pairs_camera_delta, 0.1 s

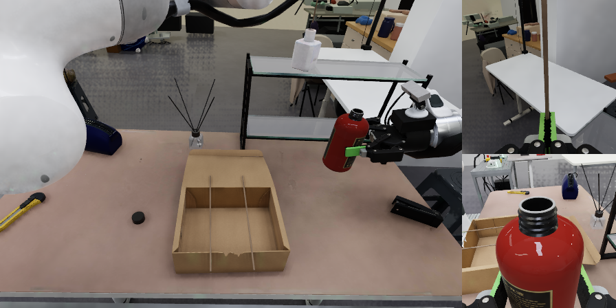R 265 -28 588, -98 10 19, 9 -62 78, 70. L 213 -445 558, 65 -29 70, 74 44 -51, 3. Camera 554, 4 -78 -62

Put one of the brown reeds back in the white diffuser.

R: position x=+0 y=+0 z=+0 rotation rx=+0.0 ry=+0.0 rz=+0.0 grip=-40 | L: position x=+3 y=-1 z=+9 rotation rx=-0.1 ry=+0.1 rz=+0.0 grip=-3
